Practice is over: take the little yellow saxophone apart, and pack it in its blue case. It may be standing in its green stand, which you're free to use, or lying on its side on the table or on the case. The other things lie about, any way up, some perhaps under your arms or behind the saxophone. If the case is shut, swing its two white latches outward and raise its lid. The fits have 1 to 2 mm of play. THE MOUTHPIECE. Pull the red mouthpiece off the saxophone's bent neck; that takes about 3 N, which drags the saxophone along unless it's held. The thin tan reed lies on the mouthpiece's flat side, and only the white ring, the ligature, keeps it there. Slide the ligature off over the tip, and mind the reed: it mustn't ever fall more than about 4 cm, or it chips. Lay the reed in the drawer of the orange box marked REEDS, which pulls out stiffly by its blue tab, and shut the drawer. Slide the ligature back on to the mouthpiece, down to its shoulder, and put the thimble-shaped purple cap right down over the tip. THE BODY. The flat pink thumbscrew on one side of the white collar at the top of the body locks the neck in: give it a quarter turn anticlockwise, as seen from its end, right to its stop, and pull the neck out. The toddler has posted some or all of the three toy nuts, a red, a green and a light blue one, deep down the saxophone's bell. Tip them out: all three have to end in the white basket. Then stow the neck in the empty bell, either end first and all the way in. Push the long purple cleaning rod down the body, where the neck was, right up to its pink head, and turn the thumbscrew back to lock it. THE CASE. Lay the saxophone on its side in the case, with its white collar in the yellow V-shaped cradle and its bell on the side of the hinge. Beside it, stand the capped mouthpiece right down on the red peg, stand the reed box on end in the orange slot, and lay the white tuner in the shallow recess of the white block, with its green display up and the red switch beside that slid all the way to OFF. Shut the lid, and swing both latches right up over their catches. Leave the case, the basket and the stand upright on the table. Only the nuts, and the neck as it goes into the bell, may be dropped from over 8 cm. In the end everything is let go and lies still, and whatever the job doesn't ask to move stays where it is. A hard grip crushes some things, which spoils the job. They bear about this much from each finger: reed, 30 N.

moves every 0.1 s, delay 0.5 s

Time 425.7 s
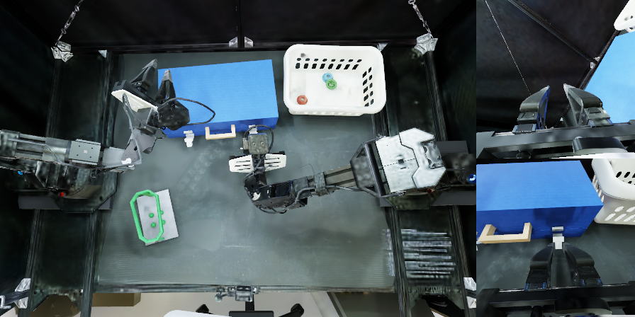C578 R510708312494553585600500506014 L457646335527509596551583478030

R500499500495500500500
R500498501490500499500
R499496502484500499500
R499495503479501500500
R499494503477500500500
R499494503477501500500
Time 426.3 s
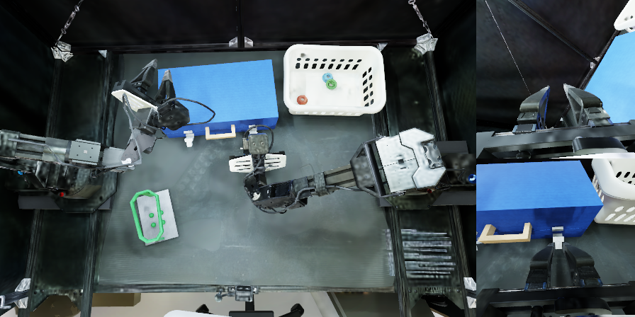C578 R510708312494553585600500506014 L457646335527509596551583478030

R498494503477501501500
R499495504477501500500
R498495504476501501500
R498495505477501501500
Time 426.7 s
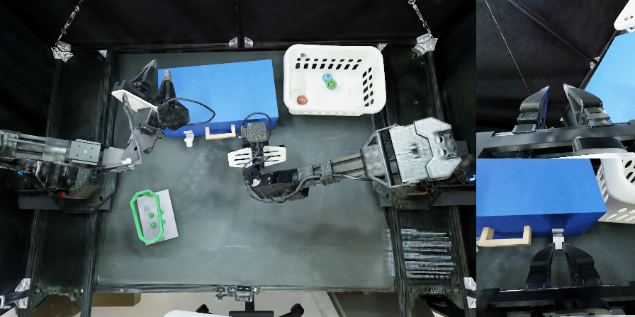C578 R510707313496568573600499507014 L457646335527509596551583478030

R498495504477501501500
R498496505477502501500
R498496504485502501500
R498497502493501501500
